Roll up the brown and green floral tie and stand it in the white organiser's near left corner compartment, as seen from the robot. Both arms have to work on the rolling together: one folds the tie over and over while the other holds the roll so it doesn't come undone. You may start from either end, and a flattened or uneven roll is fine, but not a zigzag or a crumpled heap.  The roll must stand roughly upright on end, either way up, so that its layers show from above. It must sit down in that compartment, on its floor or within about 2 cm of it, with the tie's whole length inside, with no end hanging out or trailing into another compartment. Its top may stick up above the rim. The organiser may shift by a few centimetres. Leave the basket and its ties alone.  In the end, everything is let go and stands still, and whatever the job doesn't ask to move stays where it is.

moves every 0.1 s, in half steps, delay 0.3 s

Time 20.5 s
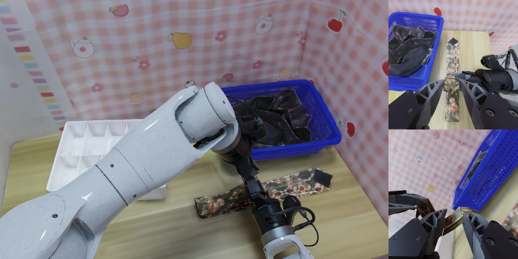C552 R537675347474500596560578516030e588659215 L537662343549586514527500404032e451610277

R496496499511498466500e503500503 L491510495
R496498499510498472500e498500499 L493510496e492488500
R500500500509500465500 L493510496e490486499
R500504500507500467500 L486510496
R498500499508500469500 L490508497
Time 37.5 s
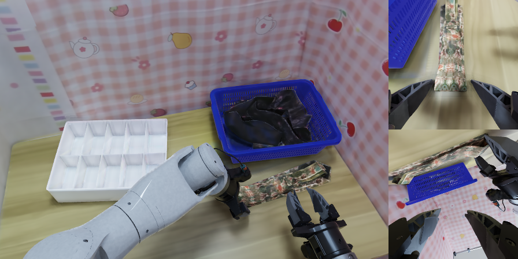C552 R567670333473500596410466475055e636615251 L535701342547586517533500406078e455626272

L499500502500500500492
L499500502500500500492
L499500502500500500484
L502498501500500500484
L500500500500500500484
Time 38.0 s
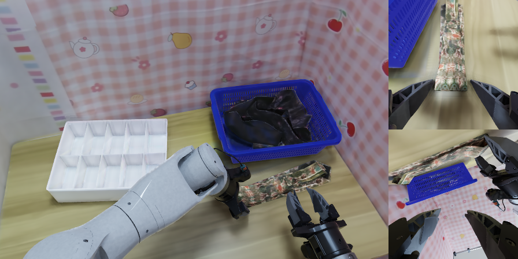C552 R567670333473500596410466475055e636615250 L535702342547587517534500406071e455626272

L500500500500500500484
L500500500500500500492
R500500500488500546500 L475492491500500500492
R500500500473500592500 L448484484499502502492
R511494499468504620500e494536405 L429486481
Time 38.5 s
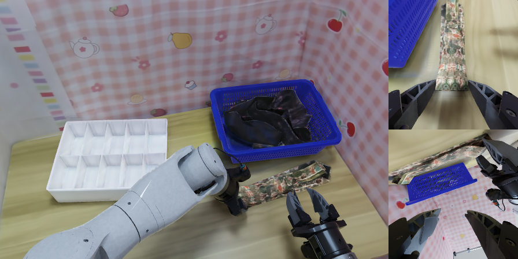C552 R567670333473500596410466475055e636616248 L535702342547587517534500406059e453626271

R513488499465506638500e485542386 L431490479499502504490
R516480500462508656500e475548375 L431496477
R524472502461512668500e467548375 L433496480499504504490
R532464504462516672500e463542384 L431500479
R534464505464518664500e462534403 L431498479499502502490
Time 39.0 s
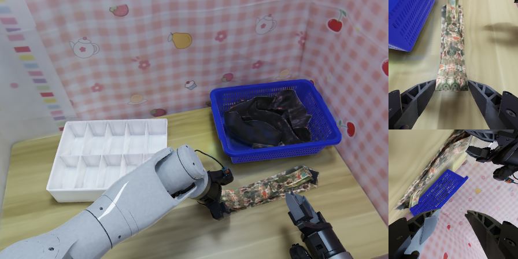C552 R564674332468507595450414489055e634622236 L520699338546588515532500405059e442624267

R528474503465514648500e464526424 L430500477499502502490
R516486502469506622500 L431500479499504504490
R506494502483502562500 L458502487
R502496501487502548500 L463500490e479502480
R498498499482500566500 L460500485e475504477
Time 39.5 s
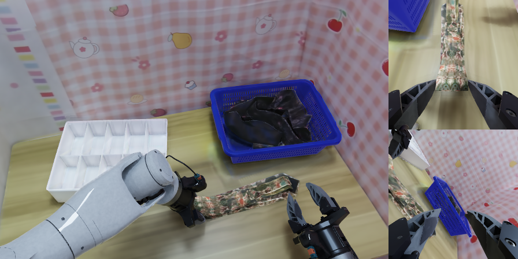C552 R567670333472500596569431520055e628629217 L503699332544589513529500404059e430621261

R498498499483500564500 L456502486500500500490
R500498500491500535500 L477500492
R500498500493500527500e491506487 L481500493
R498500499491500533500e491506487 L479500492
R500498500491500533500 L475502493
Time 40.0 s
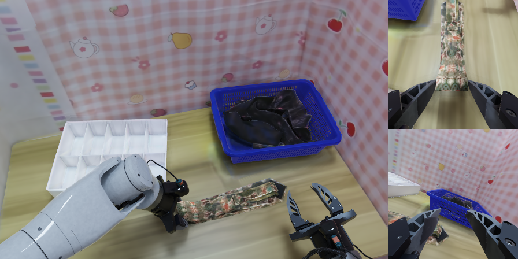C552 R568670333473500596593474526055e625631214 L495699329544589513528500404059e424620257

R500498500493498525500 L481500495499500502490
R498498499495498519500 L483500495
R498500501496500515500 L486500496
R498500501496500515500 L486502496
R496500501496498515500 L486500496
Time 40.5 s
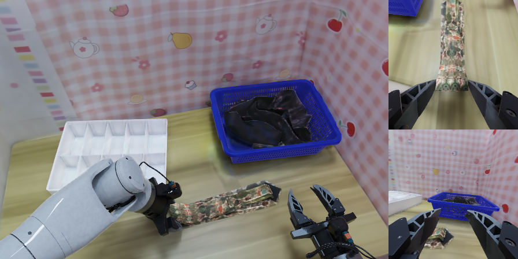C552 R568670333473500596596498527055e625631212 L491699328543589512528500404059e422619255

R496498499496498515500 L486500496
R498498499497498512500e495504495 L488500497499502502490
Re495504495 L494500498
hold
hold
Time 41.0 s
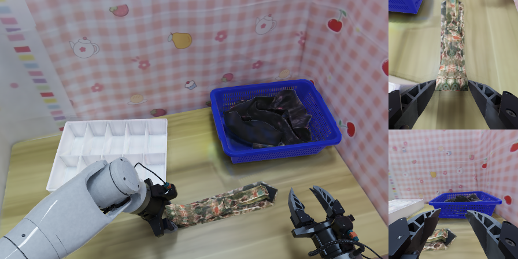C552 R568670333472500596595512527055e624631212 L488699327543590512527500404059e421619254

hold
R498500499486500544500 L498502499500500500514
R498500499474500588500 L498500499500500500510
R498496501476500589500 L523482506501500498506
R499498502479500579500e480514482 L546464512
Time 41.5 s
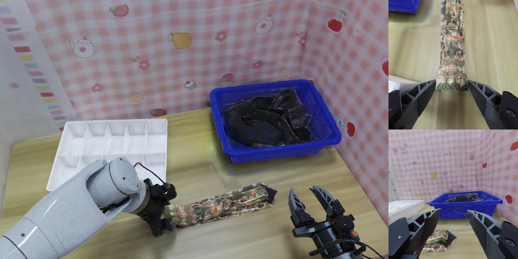C552 R568670333473501596593527526055e624632211 L488699327542590512527500404062e422618255

R499498502483500564500e474520474 L556458515502500494500
R505496503485502564500 L559470518
R503496503483502572500 L565484521503500497500
R503496503482502566500 L569486521
R501496502482502566500 L563492519501500496500
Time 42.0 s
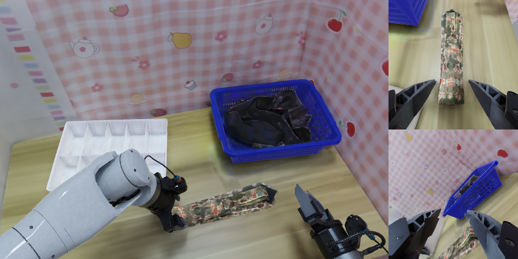C552 R567670332472500596550585514055e620634208 L497693330544589512528499404069e425618258

R503494503481502571500e461522475 L567494520
R503496503482502566500e461522477 L566496518
R505494503484502566500 L566498518501500496500e546520521
R503496503481502571500 L567500520e549522519
R503498503482502566500 L566500516500498494500
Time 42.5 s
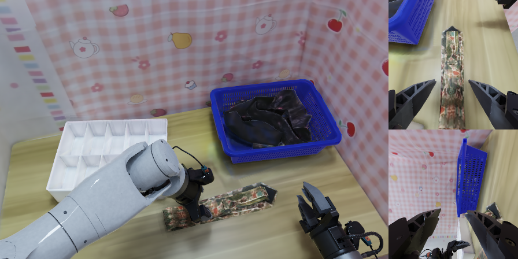C552 R567670332472501596489599496055e613638203 L514691335546588513526500404069e435620265

R501496502482502566500 L568502516
R503498503481502571500 L565506520501500496500
R501496502484500566500e464516486 L566504518
R501498502483500564500e457520484 L559510518501498496500
R505498503484502560500 L556512517
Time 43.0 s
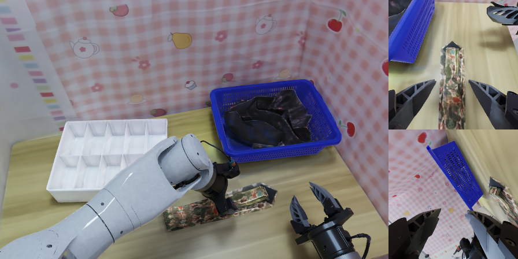C552 R567670332473501596431570480055e606642200 L531691339549586514526500404069e448624271

R503494503488502551500 L550512513499500496500
R501496502489502541500e277560475 L540510513
R517492507495510526500e320542491 L519508505
R520488510501510511500 L512514501
R507494504 L510520503
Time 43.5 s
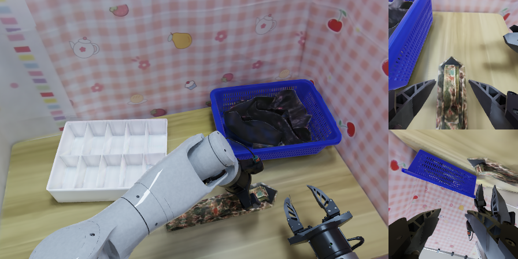C552 R565671331469502595409527469055e590647196 L544693343551585514527500404069e460625274

Re474504505 L512520501
Re469506506 L506512502
R503496505 L506510502
L506512502
L506512500
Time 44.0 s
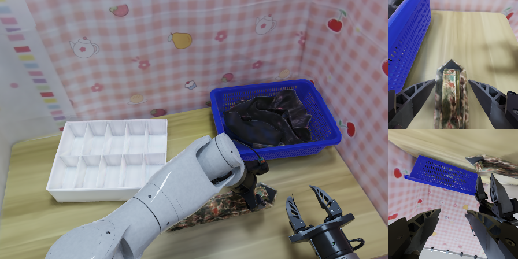C552 R568670332473500596406522474055e571651195 L547696344551585514527500404069e465625274

L506512502
Re478502504 L506510502
Re476502504 L506510500
L504508499
L502506499
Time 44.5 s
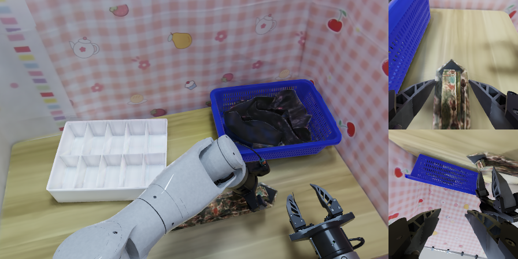C552 R567670333472500596406523473055e569652196 L548698344551585514527500404069e467626274

hold
hold
hold
hold
hold
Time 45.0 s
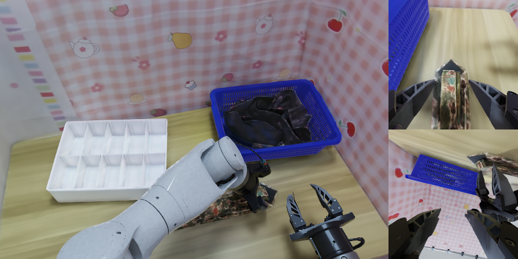C552 R568670333473500596406522474055e567652196 L549699344551585514527500404069e468626274

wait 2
L499504502
L499506504
L497508503
L498504499
hold
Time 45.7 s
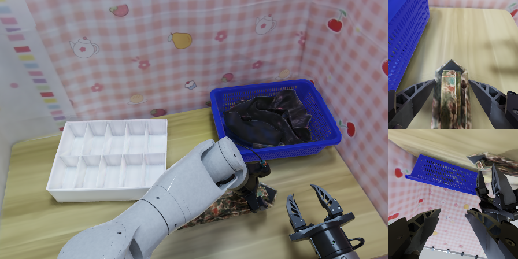C552 R568670333473500596406522474055e567652196 L549700345551585514527500404069e468626274

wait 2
L500500500500500500491
L500500500500500500491
L500500500500500500482
L500500500500500500482
L500500500500500500482
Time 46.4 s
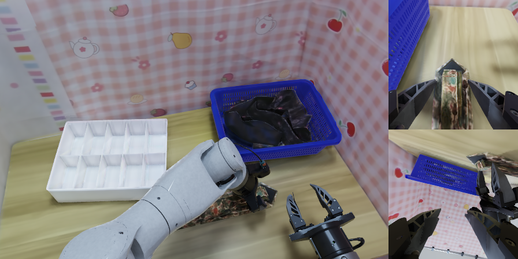C552 R568670333473500596406522474055e567652196 L548701345551585514527500404061e468626274

L500500500500500500482
L500500500500500500482
L500500500500500500482
L500500500500500500491
L500500500500500500491
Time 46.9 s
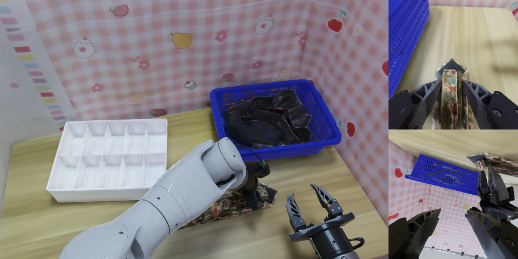C552 R568670333473500596406522474055e567652196 L548701345551585514527500404041e468626274

L500500500500500500491
hold
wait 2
R500500500500500500505 L498470499
R500500500500500500505 L498440499
L501442504
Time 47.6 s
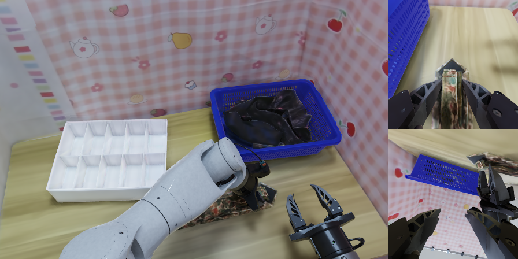C552 R568670333473500596406522474055e566652196 L548701345551585514527500404041e468626274

R475502485 L499442502503500497490
R451506472501500498500 L494434500
R457506476 L495444503
R457508476500500500500 L494442500503500497490
R448506471e508476471 L488434499501500496490
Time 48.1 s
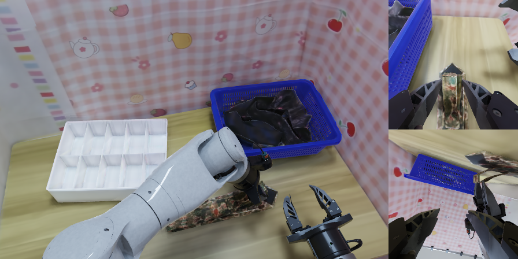C552 R563670330473500596407524474060e565650194 L547687344552584514527500404041e463623275

R456506478500500500500e526480474 L491444502
R448508476 L487444501503500497490
R440508476 L481436495502500494490
R453506481e519488484 L484446500
R455506484e534492488 L486446498
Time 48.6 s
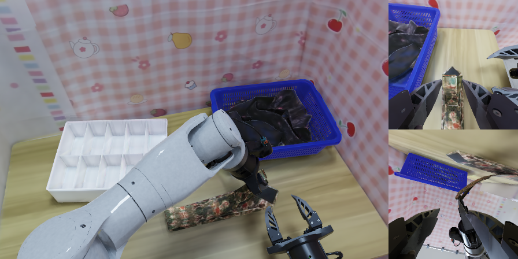C552 R552672325473500596407526474060e563646189 L545675343553583515527500404041e456618276

R437510479 L481436495501500496490
R448508484 L484444500
R452506487497500503500e519500499 L482448499503500497490
R442508486497500503500e527504501 L479438494503502495490
R443508487 L482446499
